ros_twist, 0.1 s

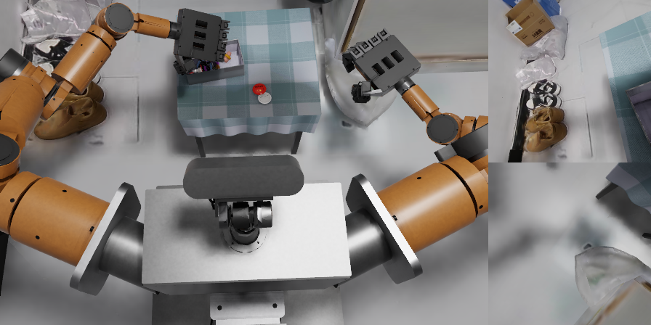R 450 -348 124, 8 8 -99, -99 9 -7, 52, tips -94 -74 149, -106 -127 153, -80 -144 151, -37 -90 43, -19 -109 35. L 561 125 97, 31 42 -85, 61 -78 -17, 46, tips -94 76 147, -101 123 153, -76 139 150, -37 90 43, -19 109 34. Camera -219 0 1279, 34 -1 -94, -4 -100 -1

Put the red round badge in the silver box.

right_twist: {linear: {x: 0.000, y: 0.000, z: 0.000}, angular: {x: 0.00, y: 0.00, z: 0.00}}
right_gripper: {position: 0.051}
right_thumb: {thumb_x: 0.000, thumb_y: 0.000, thumb_z: 0.000}
right_index: {index_x: 0.000, index_y: 0.000, index_z: 0.000}
right_middle: {middle_x: 0.000, middle_y: 0.000, middle_z: 0.000}
right_ring: {ring_x: 0.000, ring_y: 0.000, ring_z: 0.000}
right_little: {little_x: 0.000, little_y: 0.000, little_z: 0.000}
left_twist: {linear: {x: -0.006, y: 0.001, z: 0.058}, angular: {x: 0.00, y: 0.00, z: 0.00}}
left_gripper: {position: 0.045}
left_thumb: {thumb_x: 0.000, thumb_y: 0.000, thumb_z: 0.000}
left_index: {index_x: 0.000, index_y: 0.000, index_z: 0.000}
left_middle: {middle_x: 0.000, middle_y: 0.000, middle_z: 0.000}
left_ring: {ring_x: 0.000, ring_y: 0.000, ring_z: 0.000}
left_little: {little_x: 0.000, little_y: 0.000, little_z: 0.000}
